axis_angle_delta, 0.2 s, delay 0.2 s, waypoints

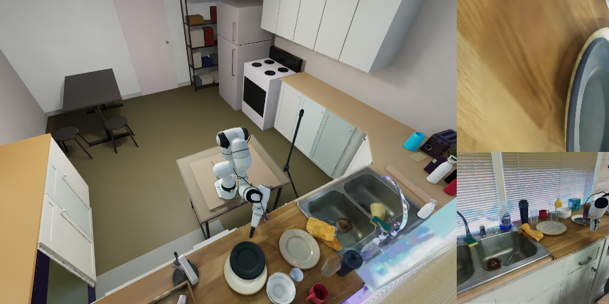R 480 -91 75, 47 -56 -68, 47 -49 73, 37. Camera 973 -524 1436, -64 34 -69, 47 88 0

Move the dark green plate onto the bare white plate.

position: 1.8 0.1 -0.2; rotation: 0.22 -0.93 0.29 1.9; gripper: 3.8
